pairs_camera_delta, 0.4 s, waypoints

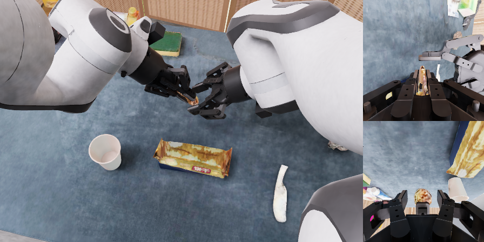R 36 -52 781, -69 21 69, -18 88 -45, 50. L 11 -61 772, 69 44 57, 70 -20 -69, 11. Camera 823, 0 -45 -89

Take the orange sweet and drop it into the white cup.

R: position x=+14 y=-3 z=-13 rotation rx=-0.2 ry=-0.1 rz=+0.2 grip=+1 | L: position x=-28 y=-2 z=-13 rotation rx=+0.1 ry=-0.1 rz=+0.1 grip=-11
